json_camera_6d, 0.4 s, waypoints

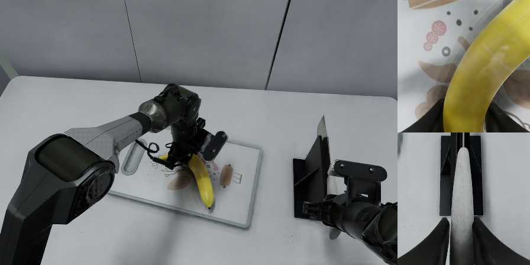R 258 142 604, 8 6 99, 99 13 -9, 18. L -27 66 787, 4 57 82, -53 71 -46, 34. Camera 710, 0 -58 -82
{"right": {"position": [0.258, 0.142, 0.604], "rotation": [0.131, -0.990, 0.053, 0.988, 0.126, -0.087], "gripper": 0.018}, "left": {"position": [-0.027, 0.066, 0.787], "rotation": [0.850, 0.416, -0.323, -0.526, 0.712, -0.465], "gripper": 0.034}}

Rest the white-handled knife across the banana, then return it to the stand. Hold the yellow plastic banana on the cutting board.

{"right": {"position": [0.262, 0.103, 0.564], "rotation": [0.163, -0.981, -0.107, 0.986, 0.166, -0.013], "gripper": 0.000}, "left": {"position": [-0.028, 0.067, 0.788], "rotation": [0.848, 0.422, -0.321, -0.529, 0.708, -0.467], "gripper": 0.000}}
